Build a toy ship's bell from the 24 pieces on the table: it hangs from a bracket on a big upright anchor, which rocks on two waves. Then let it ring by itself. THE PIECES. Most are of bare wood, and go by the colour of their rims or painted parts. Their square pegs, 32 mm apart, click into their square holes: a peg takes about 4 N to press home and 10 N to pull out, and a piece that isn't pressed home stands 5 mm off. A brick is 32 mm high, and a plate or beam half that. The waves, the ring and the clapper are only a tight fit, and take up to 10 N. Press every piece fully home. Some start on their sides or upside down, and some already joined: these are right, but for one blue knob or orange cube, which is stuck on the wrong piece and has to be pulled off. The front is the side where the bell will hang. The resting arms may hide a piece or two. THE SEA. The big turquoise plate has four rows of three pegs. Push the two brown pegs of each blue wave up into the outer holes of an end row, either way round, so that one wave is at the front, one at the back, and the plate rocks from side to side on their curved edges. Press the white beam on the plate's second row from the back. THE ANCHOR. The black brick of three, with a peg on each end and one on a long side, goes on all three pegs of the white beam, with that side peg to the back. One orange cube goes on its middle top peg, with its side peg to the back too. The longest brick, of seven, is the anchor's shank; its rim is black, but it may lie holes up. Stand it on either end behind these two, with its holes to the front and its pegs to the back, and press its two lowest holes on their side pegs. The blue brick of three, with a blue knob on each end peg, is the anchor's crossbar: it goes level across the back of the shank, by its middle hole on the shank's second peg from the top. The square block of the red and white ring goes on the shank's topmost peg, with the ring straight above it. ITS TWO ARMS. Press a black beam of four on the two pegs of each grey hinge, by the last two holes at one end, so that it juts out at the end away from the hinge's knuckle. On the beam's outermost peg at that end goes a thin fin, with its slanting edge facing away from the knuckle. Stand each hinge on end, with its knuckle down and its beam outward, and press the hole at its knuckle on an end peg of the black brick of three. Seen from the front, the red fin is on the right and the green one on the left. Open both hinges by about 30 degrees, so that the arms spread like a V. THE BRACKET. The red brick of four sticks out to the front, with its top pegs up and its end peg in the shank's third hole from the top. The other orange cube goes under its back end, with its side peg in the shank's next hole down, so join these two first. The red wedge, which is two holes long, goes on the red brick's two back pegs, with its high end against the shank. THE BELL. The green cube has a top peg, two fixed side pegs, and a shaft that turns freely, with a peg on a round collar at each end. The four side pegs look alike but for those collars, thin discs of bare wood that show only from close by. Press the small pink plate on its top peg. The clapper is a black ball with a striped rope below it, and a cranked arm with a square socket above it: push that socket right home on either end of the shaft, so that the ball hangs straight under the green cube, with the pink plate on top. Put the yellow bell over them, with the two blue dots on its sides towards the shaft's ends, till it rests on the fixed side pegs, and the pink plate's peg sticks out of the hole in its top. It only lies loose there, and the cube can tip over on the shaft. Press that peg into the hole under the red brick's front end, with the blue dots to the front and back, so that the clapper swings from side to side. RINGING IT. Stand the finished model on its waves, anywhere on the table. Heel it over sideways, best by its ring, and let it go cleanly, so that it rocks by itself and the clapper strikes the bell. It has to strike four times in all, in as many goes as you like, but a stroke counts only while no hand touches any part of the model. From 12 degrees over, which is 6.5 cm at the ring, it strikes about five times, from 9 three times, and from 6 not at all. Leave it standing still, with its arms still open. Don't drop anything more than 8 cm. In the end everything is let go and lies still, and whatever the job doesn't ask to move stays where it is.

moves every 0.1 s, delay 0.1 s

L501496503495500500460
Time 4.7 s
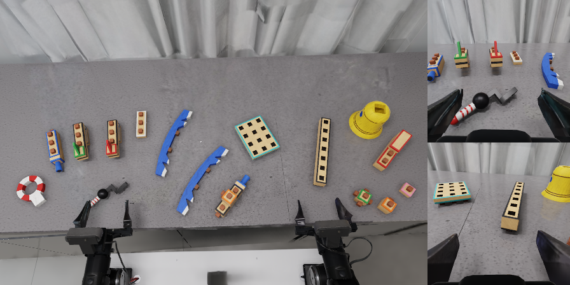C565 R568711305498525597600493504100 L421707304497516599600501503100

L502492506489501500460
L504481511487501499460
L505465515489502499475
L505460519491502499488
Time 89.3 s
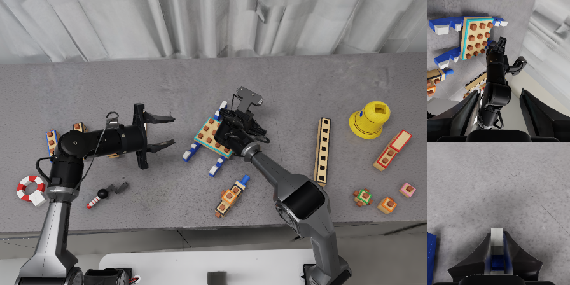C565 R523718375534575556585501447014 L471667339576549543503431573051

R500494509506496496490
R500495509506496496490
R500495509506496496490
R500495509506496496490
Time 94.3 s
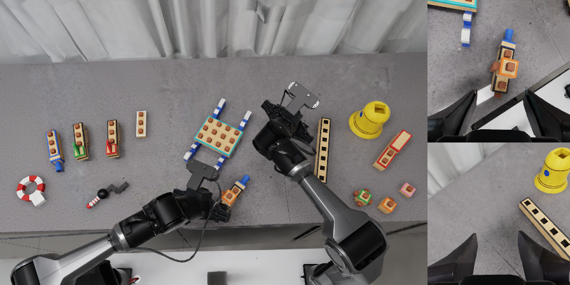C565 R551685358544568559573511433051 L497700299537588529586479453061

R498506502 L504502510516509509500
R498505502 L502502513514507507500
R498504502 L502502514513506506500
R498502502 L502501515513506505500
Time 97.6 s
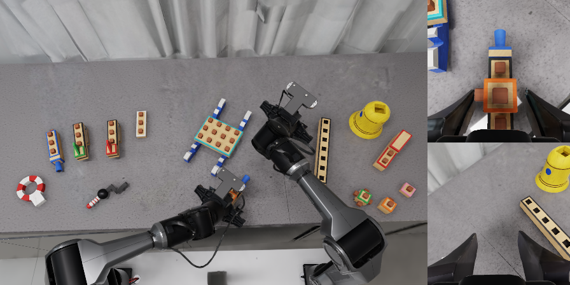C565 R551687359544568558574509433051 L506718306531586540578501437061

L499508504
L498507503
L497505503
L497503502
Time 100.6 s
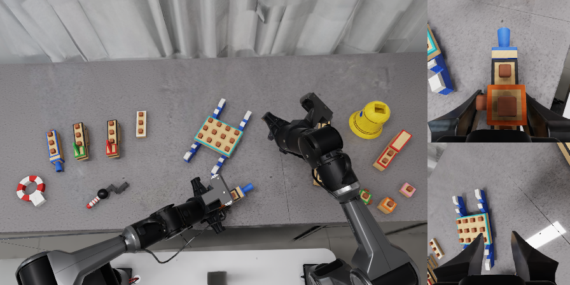C565 R534679338482587546571544445034 L503715306554575540544515412043

R463497483497490529500 L500474513523509489490
R462497483497491530500 L498472515523507489490
R462497483497491531500 L496471517525506490490
R462498483497491532500 L493470518526505492490
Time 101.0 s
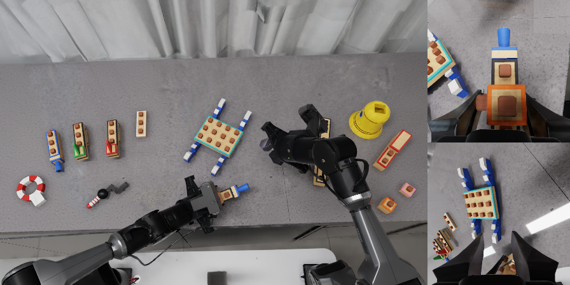C565 R528681331458583537565556449034 L498713309561563547535532412043

R463497484497492532500 L491470518527503493490
R463498484496492532500 L487470518528500495490
R463497484496493533500 L483470521528497495490
R464498486495494533500 L480470523526495496490
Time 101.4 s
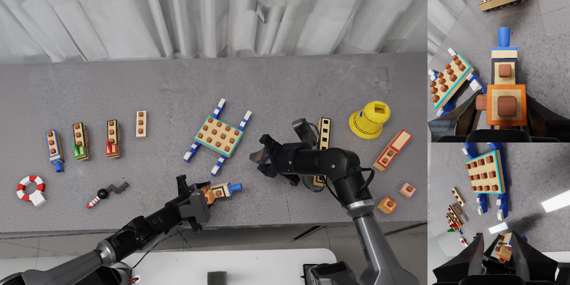C565 R520684323436572526556567452034 L493709311565550557528554420043

R467497488495495531500 L480471522524494496490
R472494493496497527500 L485472519520494496490
R475493498497499523500 L488475517516494496490
R477492503497501519500 L490476516513494495490
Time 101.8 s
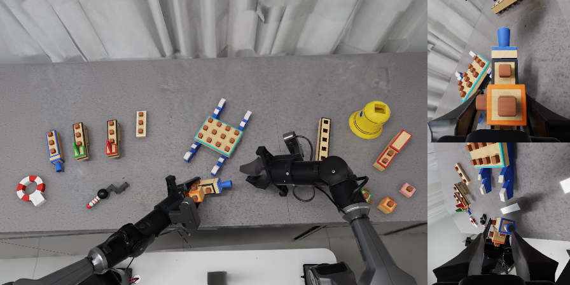C565 R514688316421559517546575453034 L486707314563540567526570434043

R478492505496502517500 L491478515512495495490
R479493505495502516500 L493479514511495495490
R481494504494502516500 L495479513510495495490
R481493503494502515500 L496479512510496495490
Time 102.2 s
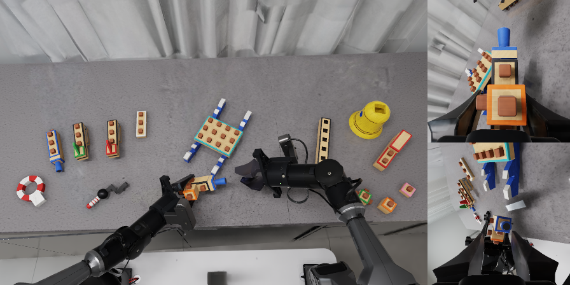C565 R510690316418554518542578454034 L482705316560536571526576440043

R481493504494502515500 L495479512510495495490
R482492504495502515500 L495479512509495495490
R485491504495502514500 L497480512508496495490
R487489504495503513500 L499481511506496494490
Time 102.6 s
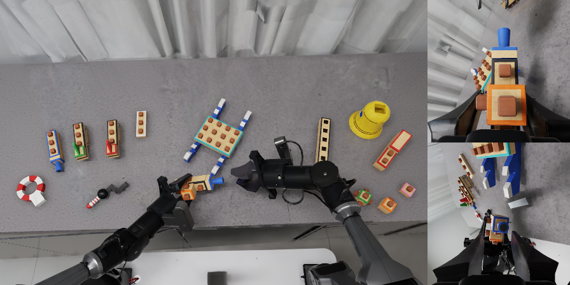C565 R508692316416552516540579454034 L480705317559533573525579444043

R489488504494503512500 L501481510505497494490
R489488504494503512500 L502481510505497493490
R490487504494502512500 L502482510505497494490
R490488504494502512500 L502482510505497494490
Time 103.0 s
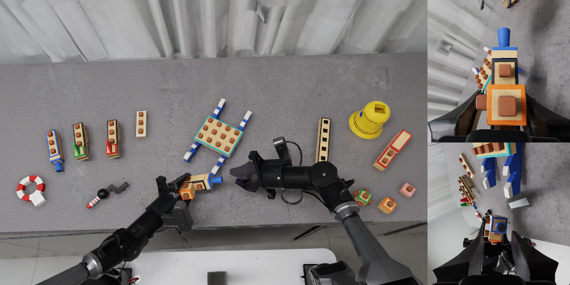C565 R507692316416551517540580454034 L480704317559532574526580445043

R490487503495502511500 L502484509504498495490
R492487502496502510500 L503488507503498496490
R494488501497502508500 L502492505502499497490
R495490500498501506500 L501497502
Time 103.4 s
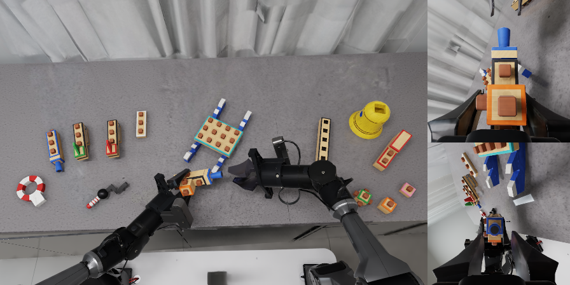C565 R506691317413547516534580451034 L480701319558527577530580449043

R497493500499501504500
R498496500
hold
hold
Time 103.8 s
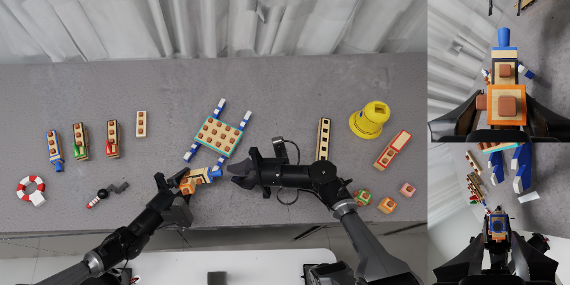C565 R505689317412544517531581449034 L480700320558526577531580449043

hold
hold
R492504501
R486507502499500499500
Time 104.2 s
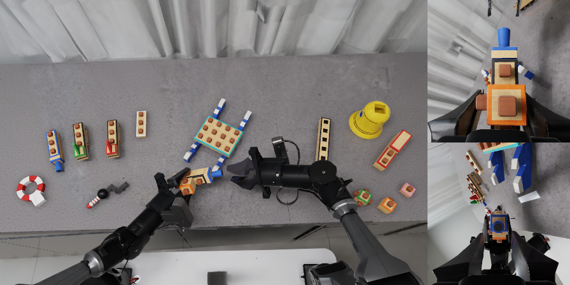C565 R505689317412544516530581449034 L480700320558526577531580449043

R487507504
R488507506
R490505508
R490504508
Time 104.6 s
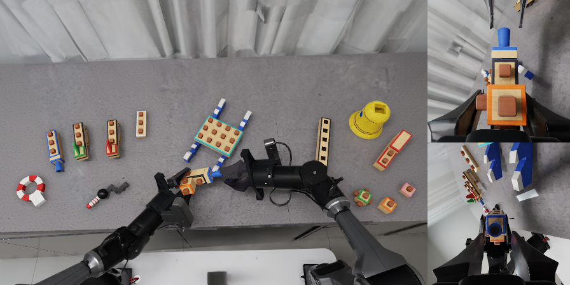C565 R500691316412545514532579448034 L480700320558526577531580449043

R491503507
R494501506
R494501506
R494501506
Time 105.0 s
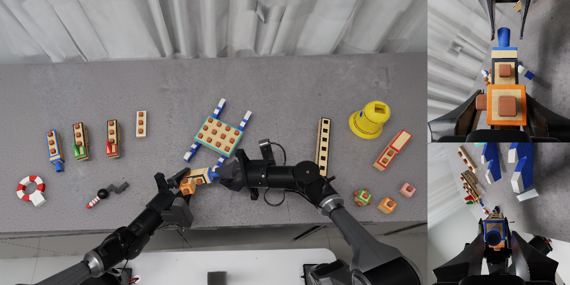C565 R497693317412545515531579447034 L480700320558526577531580449043

R494500506
R495499505
R497498505
R498497505
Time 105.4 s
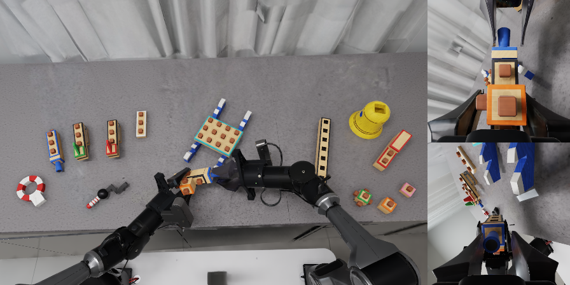C565 R495695318412545515531578446034 L480700320558526577531580449043

R499496504
R500495504
R500495504
R500495504503500499465
